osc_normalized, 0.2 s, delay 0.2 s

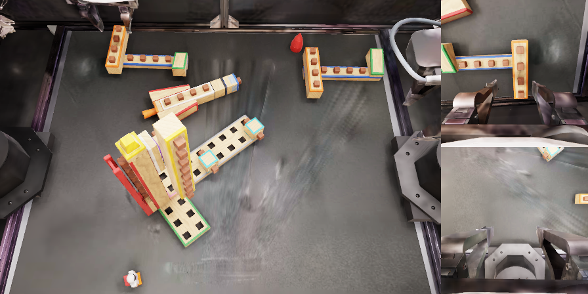R -6 -277 287, 0 31 -95, 100 1 0, 54. L 328 253 105, 0 0 -100, 7 100 0, 53. Camera -254 2 729, 41 0 -91, 1 -100 0

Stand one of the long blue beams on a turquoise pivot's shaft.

[0.000, 0.000, 0.000, 0.000, 0.000, 0.000, -0.57, 0.002, -0.002, 0.007, 0.002, -0.001, -0.004, -0.55]
